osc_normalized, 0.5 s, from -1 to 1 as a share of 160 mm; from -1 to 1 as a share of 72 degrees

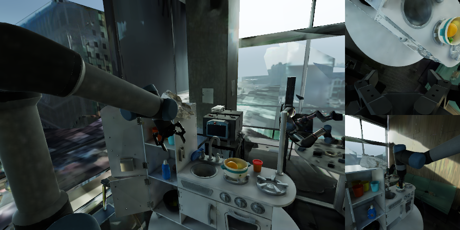R 495 85 255, 21 -30 -93, 61 -71 36, 85. Camera -84 -367 585, 77 60 -24, 60 -80 -7

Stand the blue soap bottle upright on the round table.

[0.113, 0.613, -0.387, -0.219, 0.044, 0.490, -1.00]
